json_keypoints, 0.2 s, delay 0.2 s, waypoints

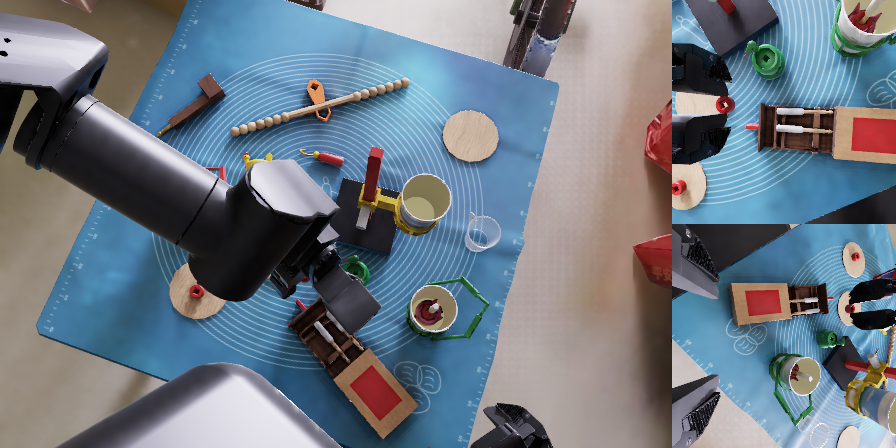R 201 -144 104, 33 48 -81, 84 -53 2, 82. L 303 128 68, -1 0 -100, -92 39 1, 20. Camera 165 10 941, 25 12 -96, 43 -90 0
{"right": {"points": [162.1, -201.4, 201.5, 158.2, -116.2, 102.8, 244.7, -170.9, 105.2]}, "left": {"points": [304.7, 128.1, 187.5, 285.1, 135.9, 67.7, 321.6, 120.4, 67.3]}}

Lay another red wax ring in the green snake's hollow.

{"right": {"points": [162.4, -201.5, 200.7, 158.6, -116.3, 101.9, 245.1, -170.9, 104.6]}, "left": {"points": [350.0, 79.2, 195.5, 338.2, 85.9, 75.5, 362.6, 73.0, 75.6]}}
